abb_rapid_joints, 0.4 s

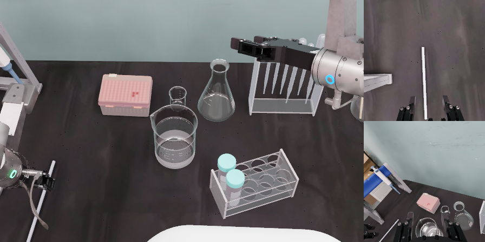R joints 54 39 -39 -99 97 47 -20, 578 -51 342, 62 69 -36, 55 -72 -42, 51. L joints -49 71 59 -107 -124 55 53, 446 330 94, 35 -4 -94, -10 -100 1, 50. Camera -50 41 951, 61 2 -80, 3 -100 0
T_ROB_R: MoveAbsJ [54.2,39.0,-38.7,-99.3,97.0,47.0,-19.7], vmax, fine, tool0;
T_ROB_R: g_MoveTo 50.8;
T_ROB_L: MoveAbsJ [-49.5,70.9,58.8,-106.8,-124.0,55.0,52.6], vmax, fine, tool0;
T_ROB_L: g_MoveTo 49.7;

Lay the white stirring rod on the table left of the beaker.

Stop;
